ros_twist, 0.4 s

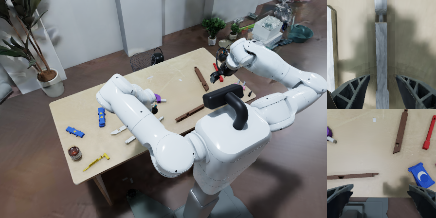R 380 -282 256, 38 2 -93, 6 -100 0, 79. L 406 145 23, 1 1 -100, -97 -26 -1, 36. Camera -277 364 1099, 56 -27 -78, -43 -90 0

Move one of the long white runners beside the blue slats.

right_twist: {linear: {x: 0.000, y: 0.000, z: 0.000}, angular: {x: 0.00, y: 0.00, z: 0.00}}
right_gripper: {position: 0.079}
left_twist: {linear: {x: -0.001, y: -0.002, z: -0.006}, angular: {x: 0.00, y: 0.00, z: 0.00}}
left_gripper: {position: 0.036}
